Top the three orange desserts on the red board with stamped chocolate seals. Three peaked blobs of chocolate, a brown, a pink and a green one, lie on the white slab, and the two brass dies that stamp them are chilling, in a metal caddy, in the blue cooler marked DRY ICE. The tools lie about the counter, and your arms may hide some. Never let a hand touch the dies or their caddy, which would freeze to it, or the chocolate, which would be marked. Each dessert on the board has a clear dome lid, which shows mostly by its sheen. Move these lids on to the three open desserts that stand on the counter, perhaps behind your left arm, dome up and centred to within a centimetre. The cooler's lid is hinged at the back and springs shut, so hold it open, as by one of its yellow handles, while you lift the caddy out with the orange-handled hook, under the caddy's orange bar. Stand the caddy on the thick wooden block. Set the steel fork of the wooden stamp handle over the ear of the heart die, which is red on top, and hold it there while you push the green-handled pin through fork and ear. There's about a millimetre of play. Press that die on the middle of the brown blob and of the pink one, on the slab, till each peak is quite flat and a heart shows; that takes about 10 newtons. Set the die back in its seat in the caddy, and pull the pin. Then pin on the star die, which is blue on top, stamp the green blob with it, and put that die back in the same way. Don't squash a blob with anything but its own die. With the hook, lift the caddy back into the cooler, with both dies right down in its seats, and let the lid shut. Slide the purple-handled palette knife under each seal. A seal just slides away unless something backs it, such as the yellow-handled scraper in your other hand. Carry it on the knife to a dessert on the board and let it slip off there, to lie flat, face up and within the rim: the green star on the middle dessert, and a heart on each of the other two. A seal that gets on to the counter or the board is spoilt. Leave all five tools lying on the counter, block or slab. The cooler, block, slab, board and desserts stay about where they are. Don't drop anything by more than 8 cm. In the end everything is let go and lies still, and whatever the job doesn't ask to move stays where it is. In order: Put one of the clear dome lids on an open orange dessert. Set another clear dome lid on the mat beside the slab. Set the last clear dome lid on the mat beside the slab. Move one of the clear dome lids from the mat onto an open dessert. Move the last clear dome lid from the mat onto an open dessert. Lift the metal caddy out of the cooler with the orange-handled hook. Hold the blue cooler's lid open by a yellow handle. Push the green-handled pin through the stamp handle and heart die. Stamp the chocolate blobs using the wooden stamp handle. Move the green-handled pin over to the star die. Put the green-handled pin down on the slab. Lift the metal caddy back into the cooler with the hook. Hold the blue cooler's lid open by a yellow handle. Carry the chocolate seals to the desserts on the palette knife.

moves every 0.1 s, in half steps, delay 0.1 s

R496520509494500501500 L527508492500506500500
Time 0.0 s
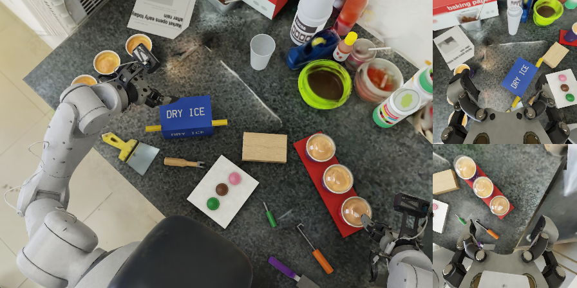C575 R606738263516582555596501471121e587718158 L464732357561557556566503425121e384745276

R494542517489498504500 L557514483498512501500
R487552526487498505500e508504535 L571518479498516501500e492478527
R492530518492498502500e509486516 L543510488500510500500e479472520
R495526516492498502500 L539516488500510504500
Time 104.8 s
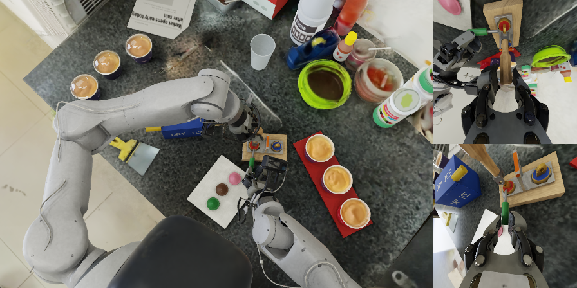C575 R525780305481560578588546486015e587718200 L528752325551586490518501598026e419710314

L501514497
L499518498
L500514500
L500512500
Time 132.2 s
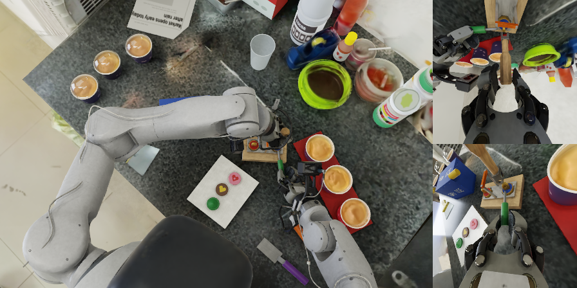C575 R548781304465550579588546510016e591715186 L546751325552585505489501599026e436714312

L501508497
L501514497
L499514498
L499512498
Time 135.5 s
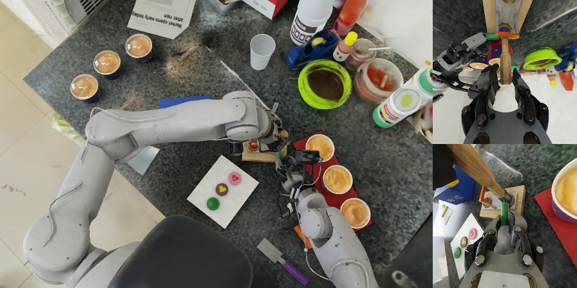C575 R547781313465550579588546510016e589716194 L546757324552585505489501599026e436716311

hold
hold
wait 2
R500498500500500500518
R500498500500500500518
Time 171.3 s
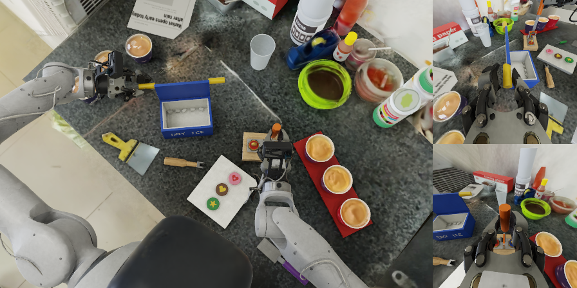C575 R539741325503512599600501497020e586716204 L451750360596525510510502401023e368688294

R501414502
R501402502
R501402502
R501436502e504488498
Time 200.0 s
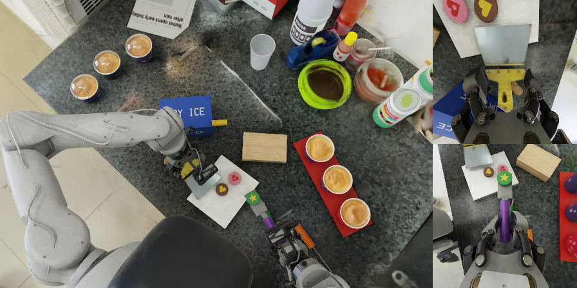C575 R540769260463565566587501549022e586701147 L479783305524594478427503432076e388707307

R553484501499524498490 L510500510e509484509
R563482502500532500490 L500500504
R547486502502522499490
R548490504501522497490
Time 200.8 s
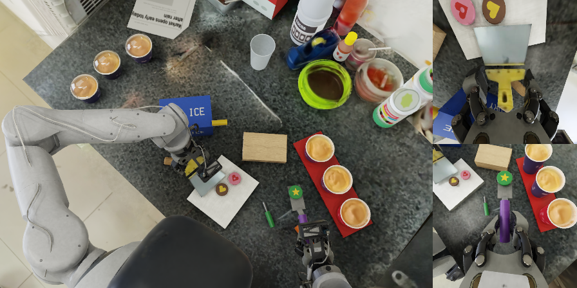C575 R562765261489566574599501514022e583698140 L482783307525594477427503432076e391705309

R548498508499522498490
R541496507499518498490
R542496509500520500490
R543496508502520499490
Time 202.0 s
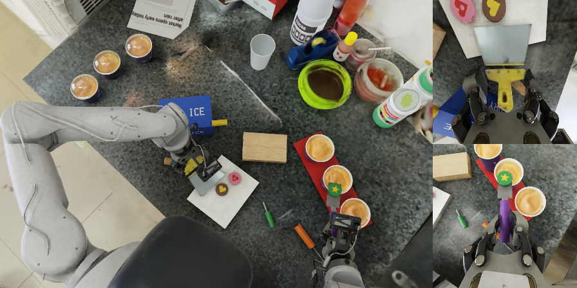C575 R581766263513568572598500481022e585699143 L481783307524594478427503432076e392701310

R511502503497506499490 Le505480504
R509498504
R502498504
hold
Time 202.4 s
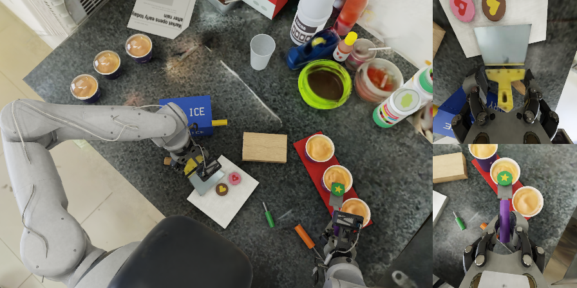C575 R583767264516569571598500479022e585700145 L481783307524594478427503432076e392698311

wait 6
R503490505486500503490
R503480510473500506490
R505464522473500506490
R504464523472498506490
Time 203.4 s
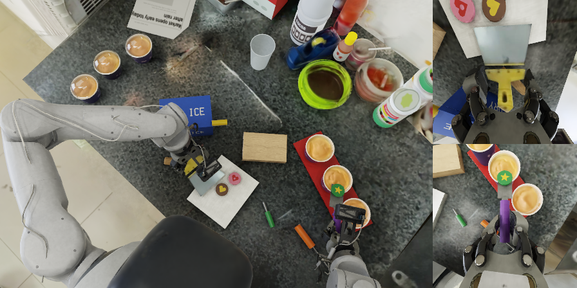C575 R583765264513579560598500478022e588700150 L481783307524594478427503432076e392698311

R503464526472498506490
R503464526472500506490
R501476518485500501490
R500488512
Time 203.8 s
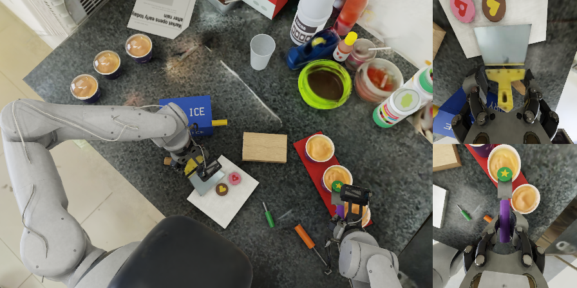C575 R584759267509590543598500478022e592699162 L481783307524594478427503432076e392698311

R496500489
R494502476
R494502469
R494502469
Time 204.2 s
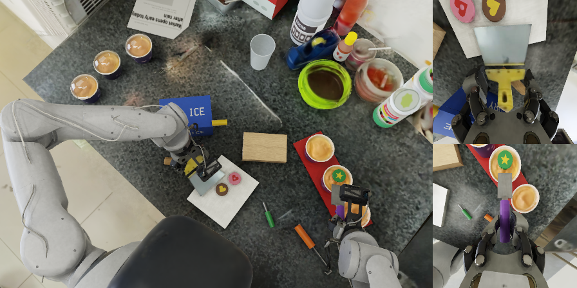C575 R583758265510590543598499479022e592699161 L481783307524594478427503432076e392698311

R482488464507494501490
R472474461513488499490
R460484474512478500490
R451502490510470501490
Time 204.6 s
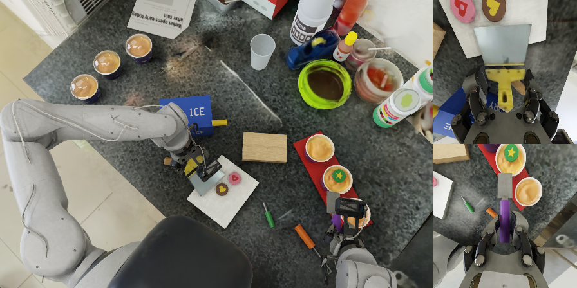C575 R579755259506587548599500486022e589698152 L481783307524594478427503432076e392698311

R445514496509468504490
R443520497507466505490
R443520497506466503490
R442522498506468503490
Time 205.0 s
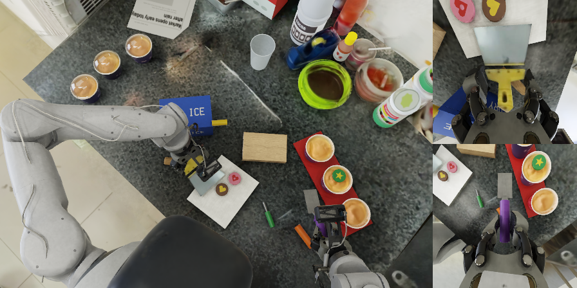C575 R568756260492583555599502512022e587698148 L481783307524594478427503432076e392698311

R437526498506468503490
R435528497505466504490
R431532499505466504490
R432536501506468503490
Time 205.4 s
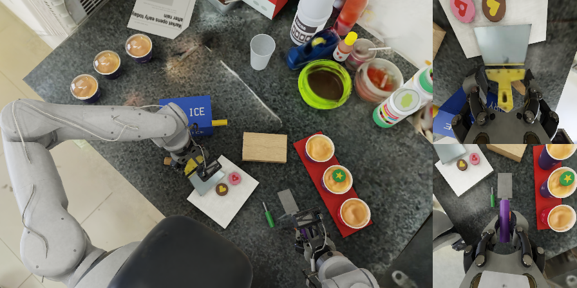C575 R556760260477580555593502536022e587699149 L481783307524594478427503432076e392698311

R451528497502478504490
R452530496502480504490
R444536501505476502490
R441538496502478504490
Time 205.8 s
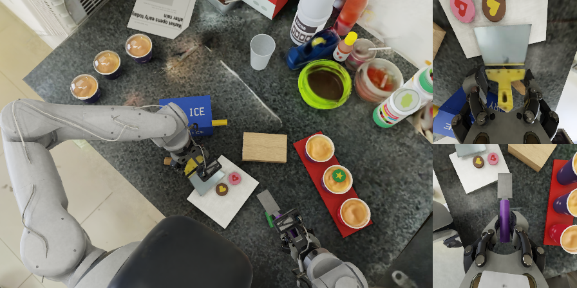C575 R546766261467578554586500552022e589701153 L481783307524594478427503432076e392698311

R444534499502480504490
R450532500502482504490
R455530497502484504490e503526521
R464524497502486504490e501524515
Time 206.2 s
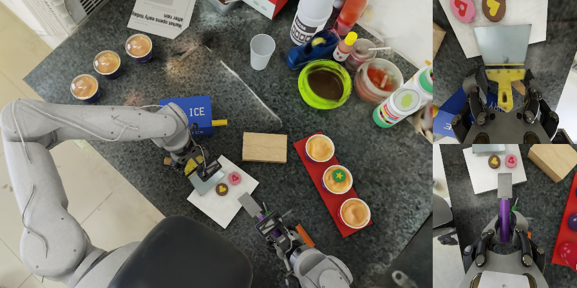C575 R536772261459576551577499563022e591704159 L481783307524594478427503432076e392698311

R471520498500490504490
R480518502
R486516503
R488516502
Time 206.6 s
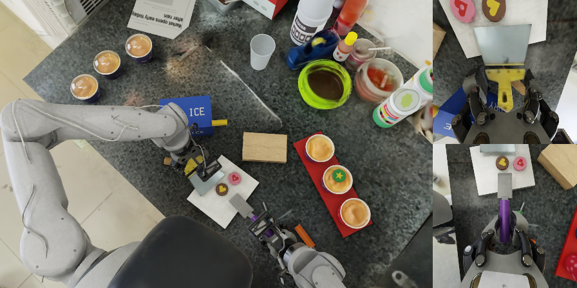C575 R531776262455575549574499568022e591707162 L481783307524594478427503432076e392698311

R489514501
R489512501
R491512500
R491512500
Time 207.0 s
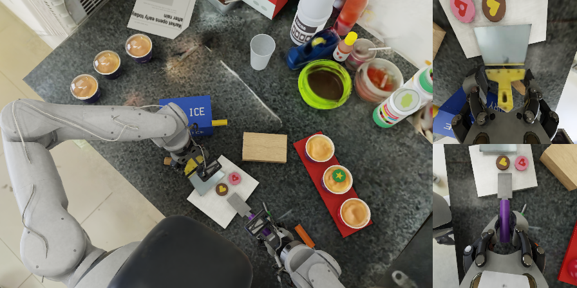C575 R530778263455575549574500568022e591708164 L481783307524594478427503432076e392698311

R491512500498498501490
R493508499
R495504498
R496504497
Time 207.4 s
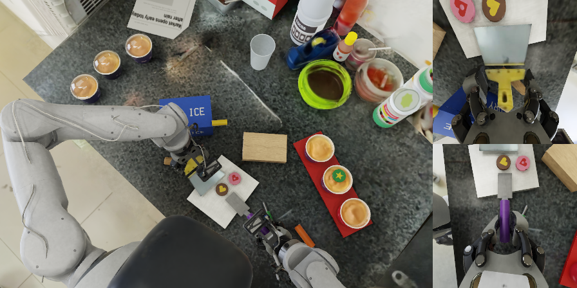C575 R529779263455575549573500568022e591709165 L481783307524594478427503432076e392698311

R498504496
R498502496
R498502496
R498502496
R498502496
R498502496
R498502496
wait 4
R496504500501500502490 L504502498
R496508500504500503490 L507504496
R496510502 L504508495
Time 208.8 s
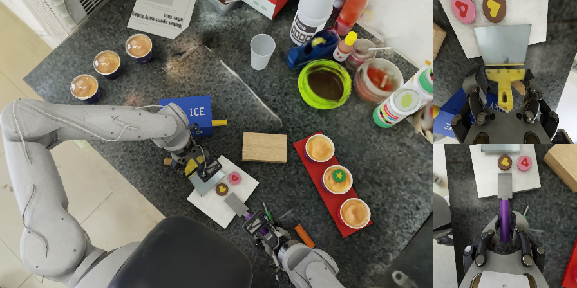C575 R528780263454574549573500569022e591709165 L482783307525594478427503432076e393699311

R497512504 L499510498
R490508515 L497508499
R482502521 L497504499e505486504
R479500523 Le505484504
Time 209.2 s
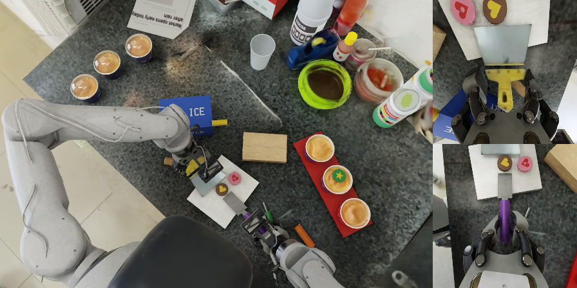C575 R527781264454574549573500568022e591711167 L482784307525594478427503432076e393699311

R479500523
R479498525
R479498525
R479498525
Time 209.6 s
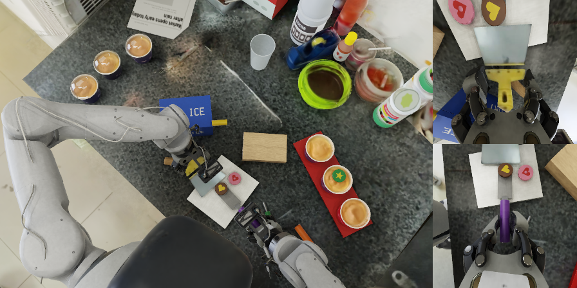C575 R522782269454574549573500568022e592713173 L482784307524594478427503432076e394697312

R479498523
R486498517 Le506484503
R495498507 Le506484503
R500500504
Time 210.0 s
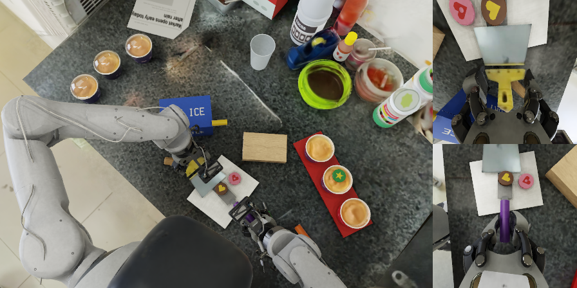C575 R519781272453574549573500569022e591714178 L482784306525594478427503432076e394696312

R506498499
R511498494
R512498493
R509496495
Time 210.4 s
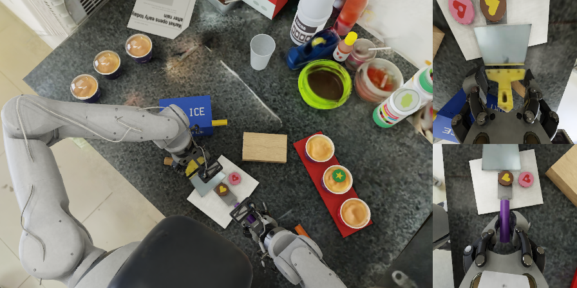C575 R520782271454574549573501568022e591714177 L482784307524594478427503432076e394695312

R507496496506500506490
R507494496510500510490 Le506486503
R514500492510502510490 Le506484503
R511500492510502510490
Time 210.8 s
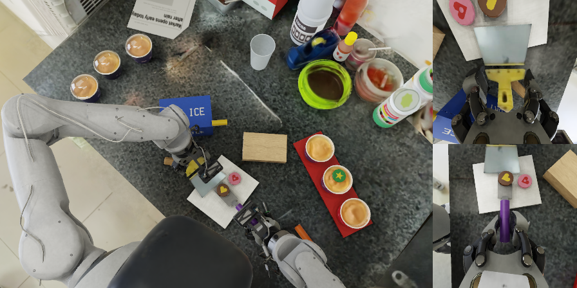C575 R521780270450569552572501569022e591713173 L482784306525594478427503432076e395694312

R511502494505502504490
R505504497
hold
hold
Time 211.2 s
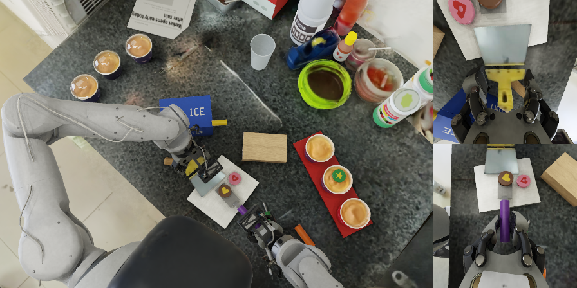C575 R522780269448565555573501568022e591713169 L482784307524594478427503432076e395693312

hold
R517492498 L499492507500496500490
R533480493 L497484515500492500490
R554472486502510499490 L509486520502484499490
R565470480504518498490 L520494521502478499490
R554476482502516499490 L520498512502484499490
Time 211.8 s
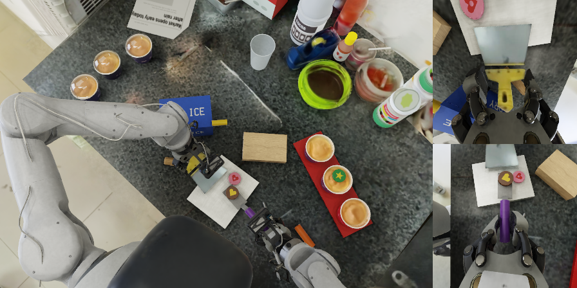C575 R529777266450565557575501566022e591709163 L483782309527594480433503426076e395692312

R556476481502516499490 L520500507502488499490
R560472476502520499490 L522502506500486500490
R555476479499518498490 L518504504500488500490
R555476479500516500490 L507504501
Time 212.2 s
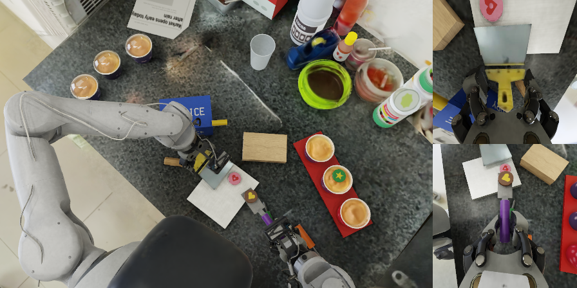C575 R539773262457565562583501556022e588704151 L488783311529594484441505419076e397692313

R561474478502518499490
R556478481501516497490
R555480479502516499490
R563480477502520499490
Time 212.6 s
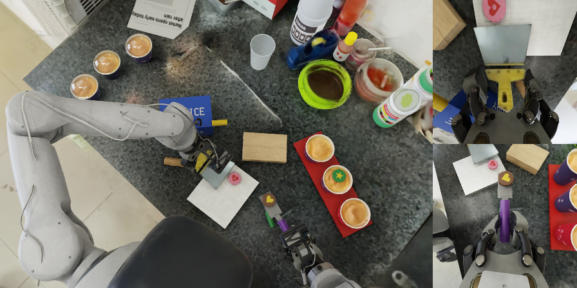C575 R550769257464565567589501547022e584699142 L488783311529594485442505418076e398692313

R557482480501518497490
R557484480501518497490
R564486476500520500490
R557490480500516500490
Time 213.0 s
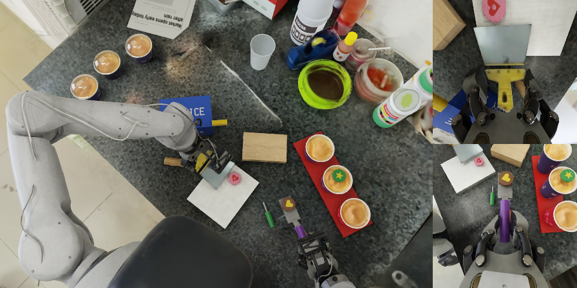C575 R561766252474566571594500535022e579695135 L488783311529594484442504418076e398692313

R562494480501516497490
R567494477502520499490
R560496481500518500490
R559498479499518498490
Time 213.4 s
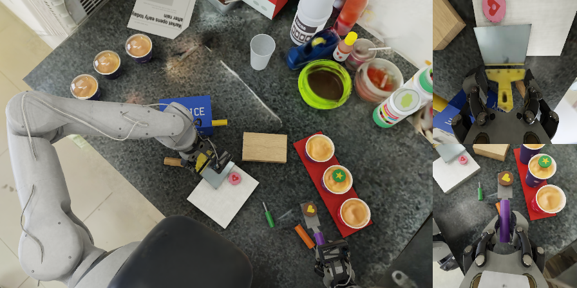C575 R573765248482566573597500523022e574692130 L488783311529594484442504418076e398692313

R566496475499520498490
R559496479500518500490e488480491
R556496481500516500490e492482493
R552502478499514498490
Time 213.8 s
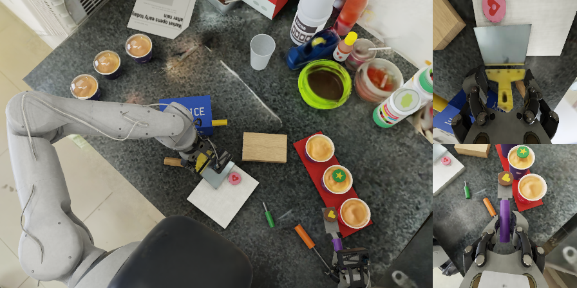C575 R584764244491566575599500511022e572690127 L488783311529594484442504418076e398692313

R551500481499514498490
R538498486500512500490
R531502490497510499490
R527504492497508499490
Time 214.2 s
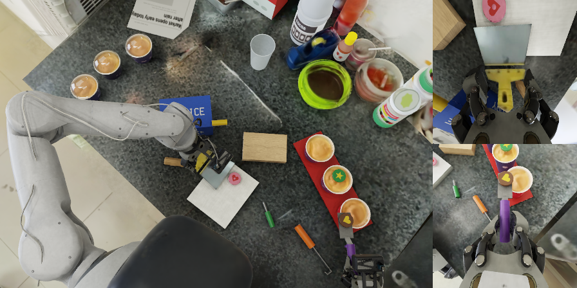C575 R592765241498567574600500502022e570689126 L488783311529594484442504418076e398692313

R522502495
R518502495499504498490
R514502497497504499490
R512502498
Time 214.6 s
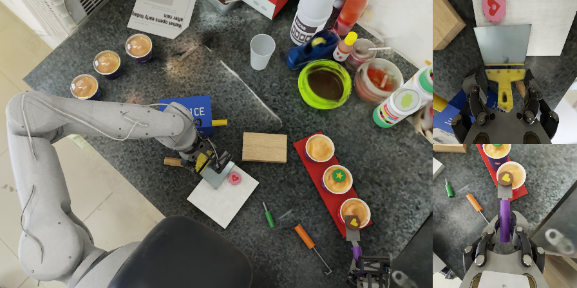C575 R596766239501568573600500499022e570689126 L488783311529594484442504418076e398692313

R513500499500504500490
R512502498
R511502499498502501490
R506502499
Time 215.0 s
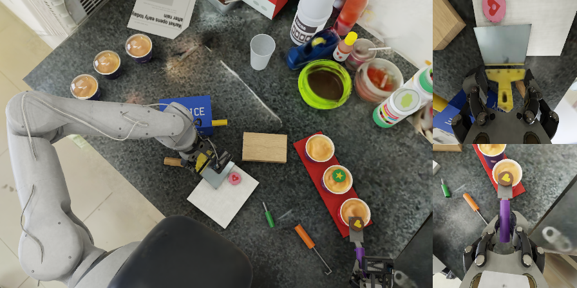C575 R598767238503569572600500496022e571689126 L488783311529594484442504418076e398692313

R504498503
R501498502
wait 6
R501488506488502500490
R501478511475502500490
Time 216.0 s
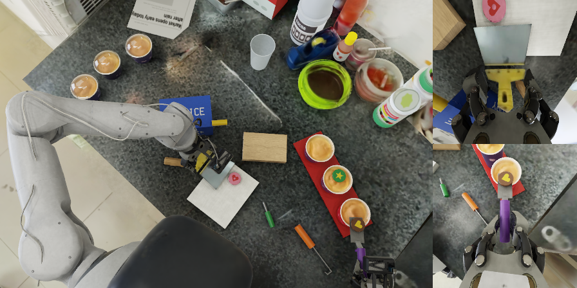C575 R599767238503571570600500495022e571689127 L488783311529594484442504418076e398692313

R498464522472498499490
R500464525472498499490
R501464527471498502490
R501464527471498502490
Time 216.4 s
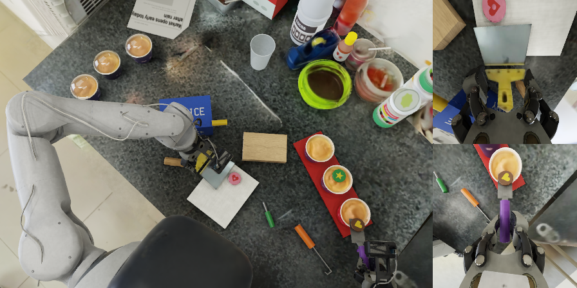C575 R599762240503585552600500495022e576692132 L488783311529594484442504418076e398692313

R500476521486498499490
R499488514
R499500489
R498500476
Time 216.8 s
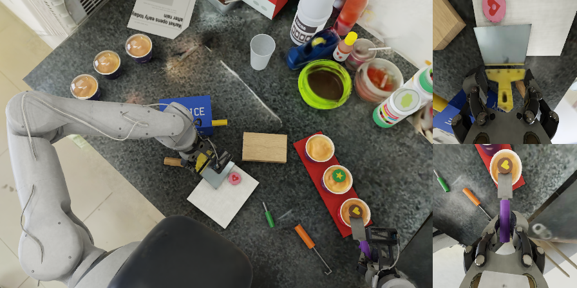C575 R599758242502590544600500495022e581695138 L488783311529594484442504418076e398692313

R501500468
R501502468
R489486472505494502490
R475472475513486502490
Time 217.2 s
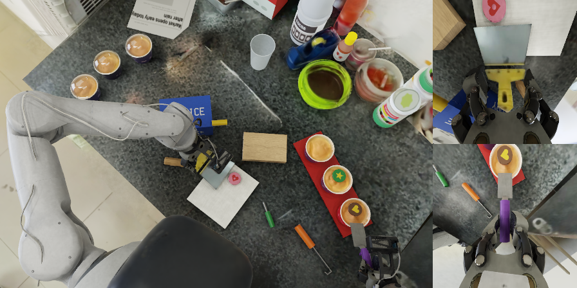C575 R598757237501589545600500497022e578693134 L488783311529594484442504418076e398692313

R463484504513476502490
R452504529509470504490
R464510526505480504490
R465512528504478503490
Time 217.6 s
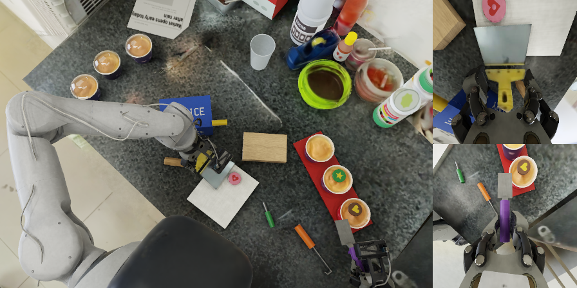C575 R591755239491585552599502514022e576692131 L488783311529594484442504418076e398692313

R455514538506470503490
R464512529505478504490
R464512529504478503490
R452514538505470502490
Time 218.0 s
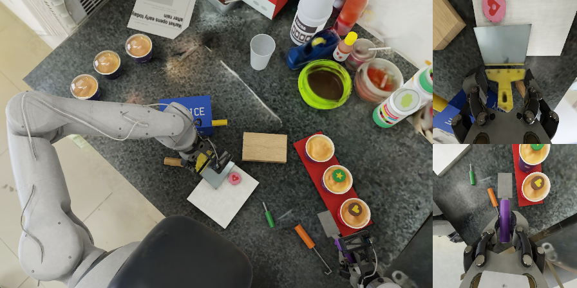C575 R583757245481583552595502531022e580695136 L488783311529594484442504418076e398692313

R461512528505478504490
R462516530503480505490
R455520538504474503490
R453518535504476503490
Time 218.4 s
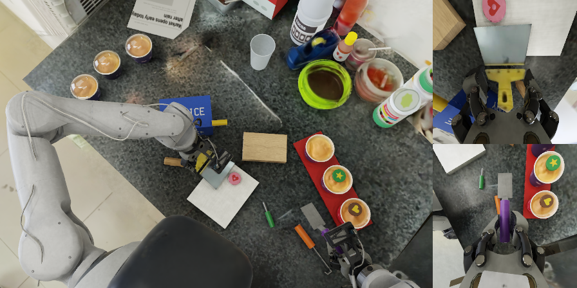C575 R575759252471581551588502547022e584698142 L488783311529594484442504418076e398692313

R455522534505478504490
R451528540505478504490
R445530542502476504490
R443530542504476503490
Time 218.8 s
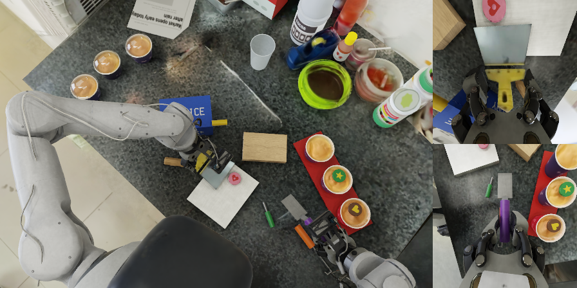C575 R566763260461579548579502561022e588702152 L488783311529594484442504418076e398692313

R444532544505476504490
R443534541503476505490
R463522525502486504490
R463522525502488504490
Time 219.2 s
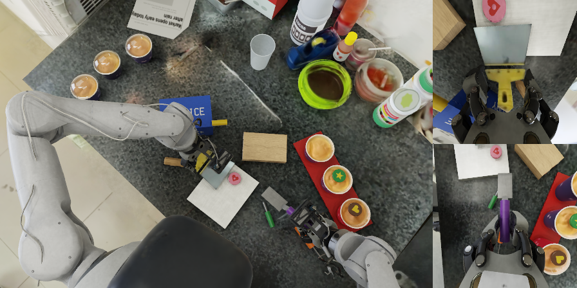C575 R556769268452576543568501573022e591708163 L488783311529594484442504418076e398692313

R464526529503486501490
R459526529501484502490e498536547
R465520524501486502490e496530539
R474516519502490504490
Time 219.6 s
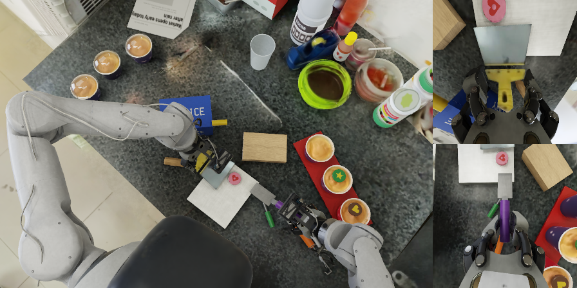C575 R549773273448575540561500579022e591713171 L488783311529594484442504418076e398692313

R482516512
R487518509
R488518507
R490514503
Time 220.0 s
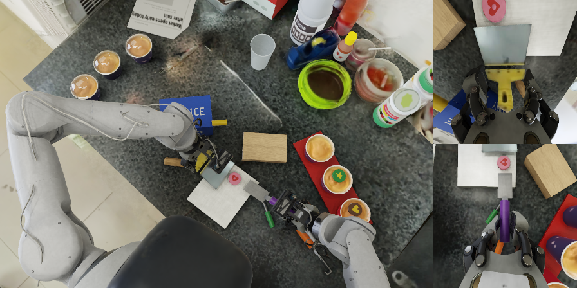C575 R546776276446574539558500581022e591716175 L488783311529594484442504418076e398692313

R492512502
R493512504
R493512504500498500490
R493512504
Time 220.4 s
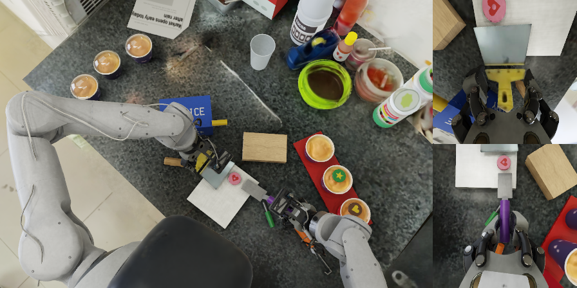C575 R545778277446574539558500582022e591717176 L488783311529594484442504418076e398692313

R494508501
R496506500
R497504499
hold
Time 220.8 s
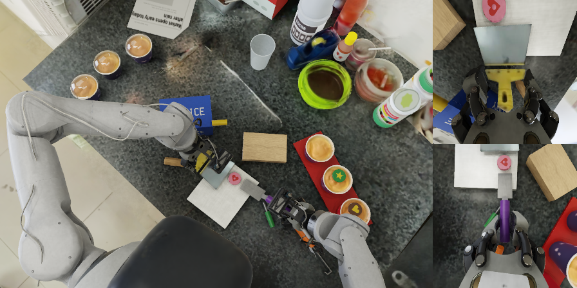C575 R544779277445574538557500582022e591717177 L488783311529594484442504418076e398693313

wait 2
R497506499 L504502498
R496508500499500503490 L507506496497502499490
R492510502 L504508495
R493512504 L502508499
R485508510 L500504500
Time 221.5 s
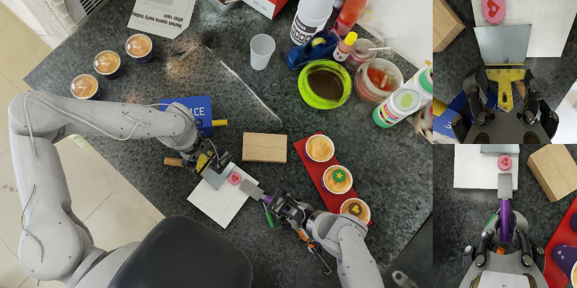C575 R543781278445574538557501582022e590718178 L489784311529594483442504419076e399693314

R478502514
R475500516
R475500516
R473500517
